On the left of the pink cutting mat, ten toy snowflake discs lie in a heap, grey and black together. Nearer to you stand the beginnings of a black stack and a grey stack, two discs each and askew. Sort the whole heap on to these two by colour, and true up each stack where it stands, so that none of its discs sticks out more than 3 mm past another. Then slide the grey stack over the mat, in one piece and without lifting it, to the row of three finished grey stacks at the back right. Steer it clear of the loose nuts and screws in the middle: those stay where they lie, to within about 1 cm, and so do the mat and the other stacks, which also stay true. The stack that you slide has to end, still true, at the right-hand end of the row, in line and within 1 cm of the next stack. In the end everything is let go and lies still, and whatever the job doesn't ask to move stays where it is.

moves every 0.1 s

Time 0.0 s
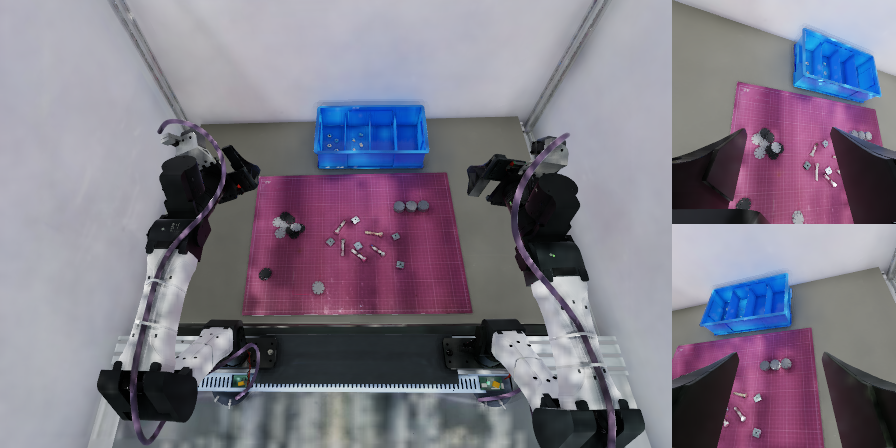C561 R573659368494518598596528501085 L437665375514536592592460501084

L503512499491504504491
L506524497483508508491
L510539495473513513484
L515544492469517516490
L518556488464520518484
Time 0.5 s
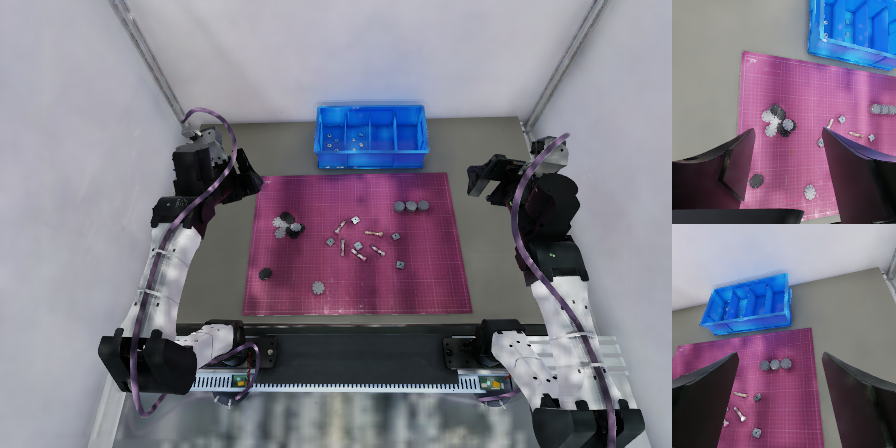C561 R573659368494518598596528501085 L439678376517561578596471502065

L519559483463521519490
L516561482463521519484
L514562482463520520490
L511561483465519520485
L509559484466518519491
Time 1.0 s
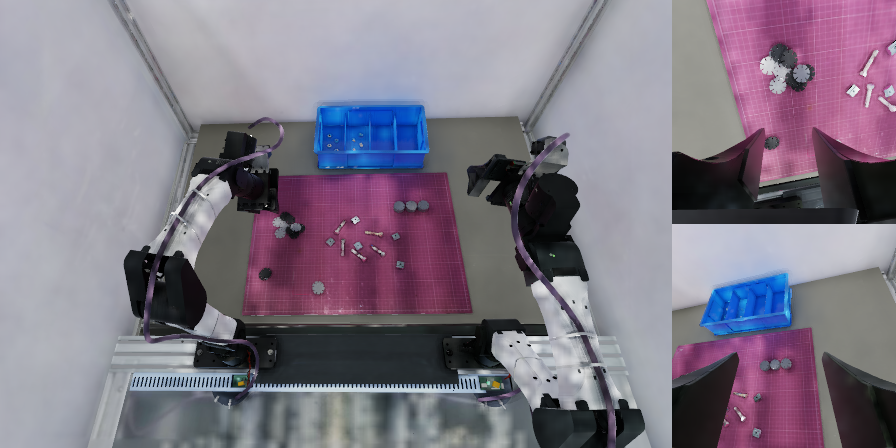C561 R573659368494518598596528501085 L447703372516592535598488487043

L506552486470516517494
L504545488473515516500
L501533490478513513500
L500524492482511511500
L498511494488508508500
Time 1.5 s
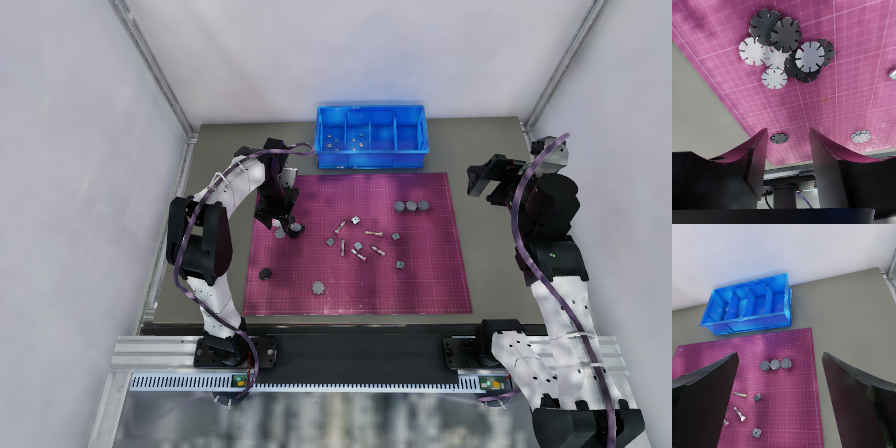C561 R573659368494518598596528501085 L449722370504600502597497474040

L498501495493505505500
L498495495497503503500
L498493496498502502500
L499493496498502502500
L499493496498502502500
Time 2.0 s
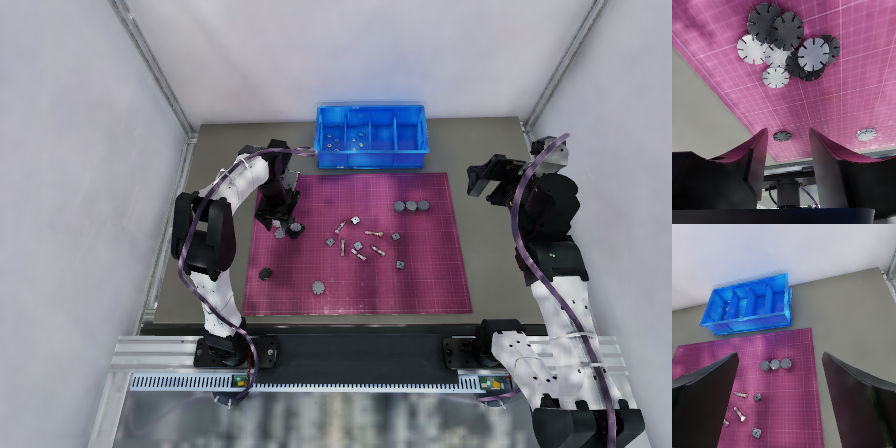C561 R573659368494518598596528501085 L448722369502600499596498473040

L500494497
L500497498
L499499498
hold
hold
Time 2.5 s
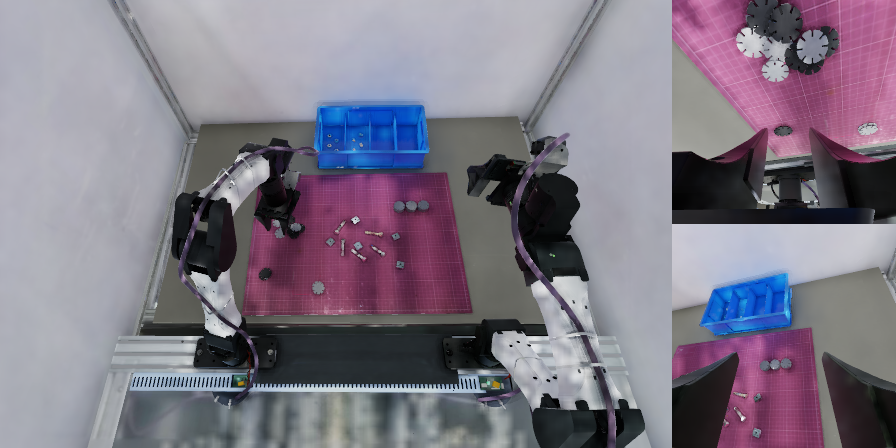C561 R573659368494518598596528501085 L448721368500600497596499471040

hold
hold
L500510506501513501500
L499518512502526501500
L499528516502536502500
L500534518502541502500
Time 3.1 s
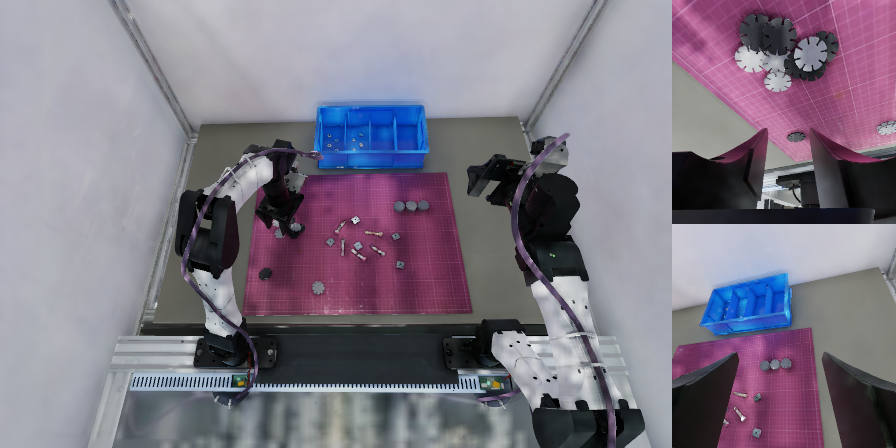C561 R573659368494518598596528501085 L448725371499600498587500452040

L499533515502535501500
L499529510501527501500
L498520506501517500500
L499514504501509500500
L500510500501505500500
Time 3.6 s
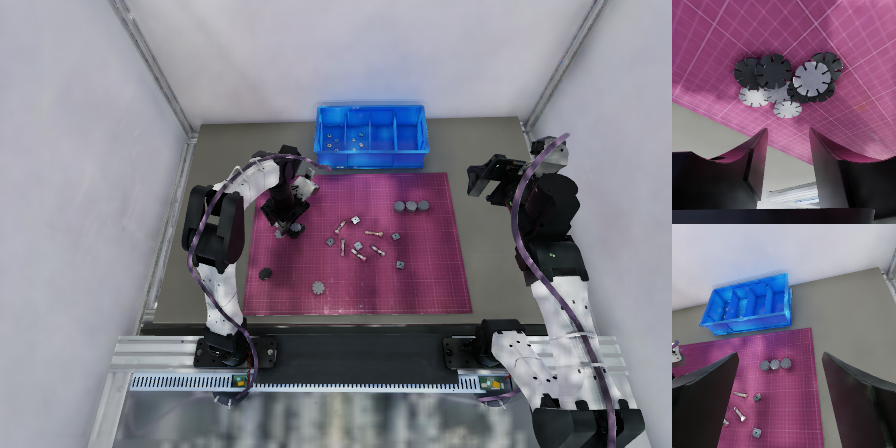C561 R573659368494518598596528501085 L448731375498600500572502430040

L500509498
L500509497
L500508497
L500506497
L501504498
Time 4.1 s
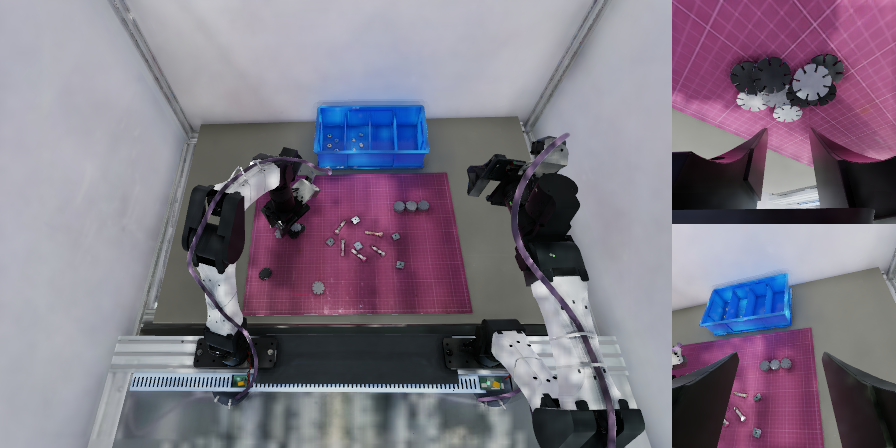C561 R573659368494518598596528501085 L448733374498600500570502429040

L501502499
hold
hold
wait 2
L500504500
L500507501
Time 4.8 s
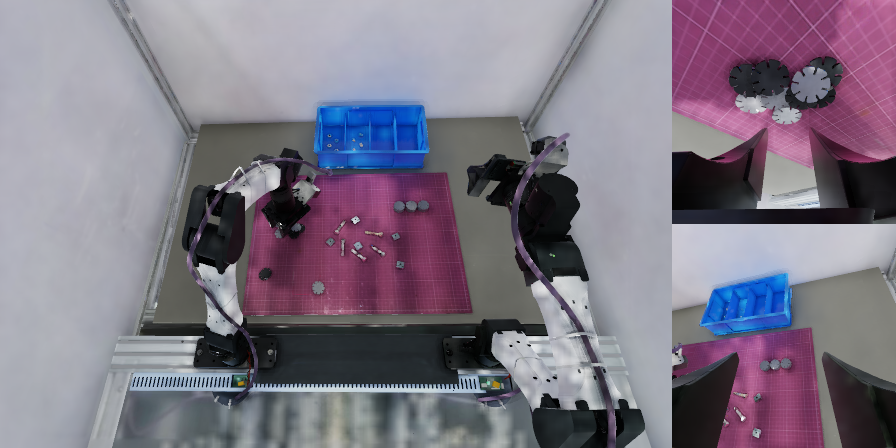C561 R573659368494518598596528501085 L448734374498600501570502429040

L500509502
L500510502
L500511501
L500509501
L500508501
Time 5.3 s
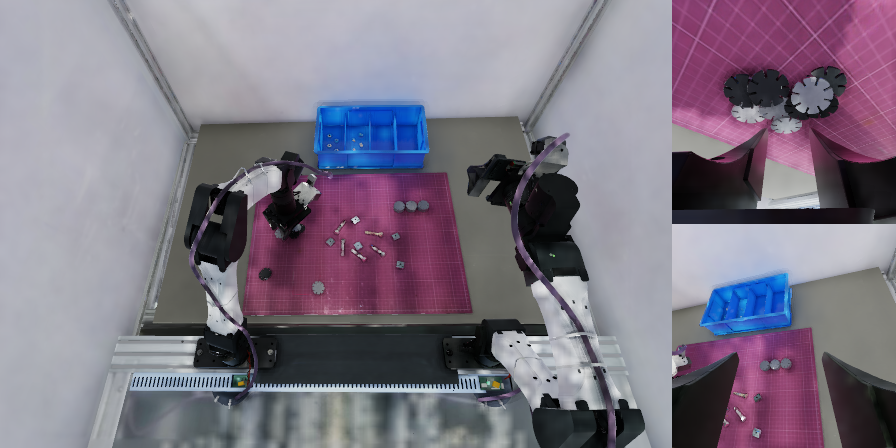C561 R573659368494518598596528501085 L448737374498600500570502429040

L500507502
L500506501
L500505501
L500503501
L500502501
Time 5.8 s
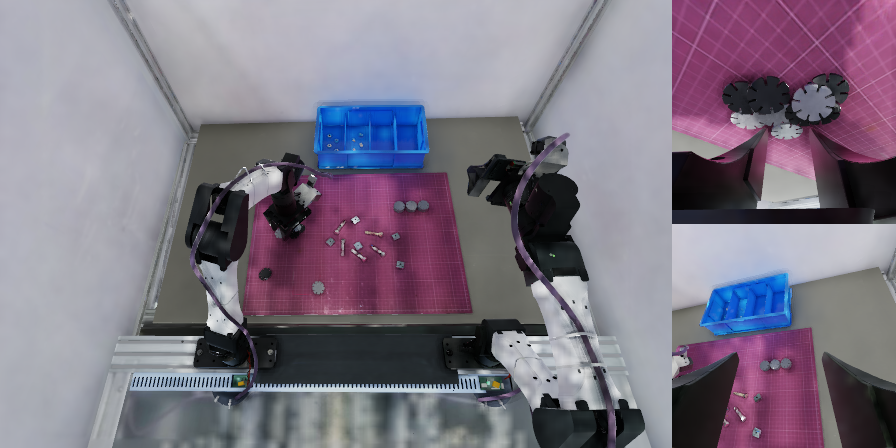C561 R573659368494518598596528501085 L448738375498600500570502429040

hold
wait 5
L500501501500500500484
L500501501500500500484
L499501501500500500488
L499501501501500500494
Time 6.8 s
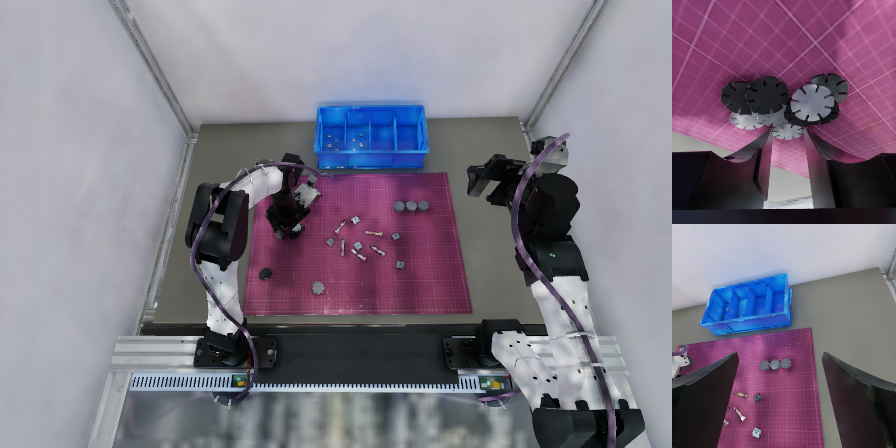C561 R573659368494518598596528501085 L448738374498600500570501429030

L499501501501500500494
L499501501501500500495
L499498501501500500505
L499494501
L500487501
L500479501
L503470493501493500500
L506460485501485500500
L513461470501472499500
L520461458503463499500
L521468455503461499500
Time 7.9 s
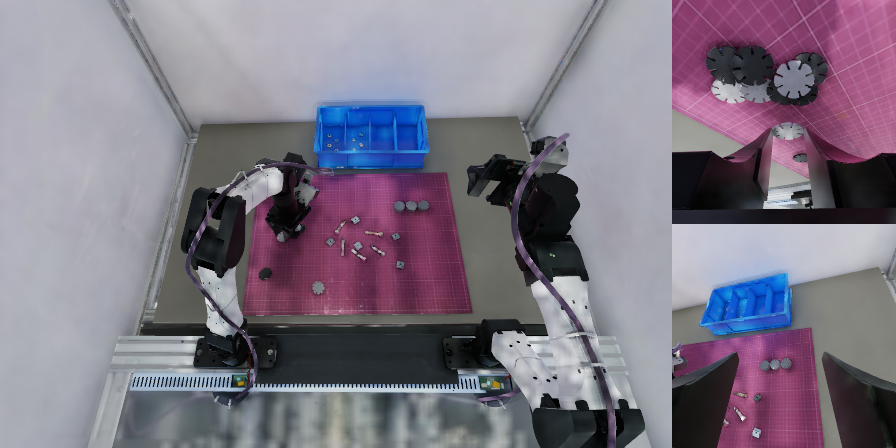C561 R573659368494518598596528501085 L452732367497600500584502446030

L518477455501462499500
L510484471500471499500
L504487483500481499500
L502486492501489499500
L501486494501494499500
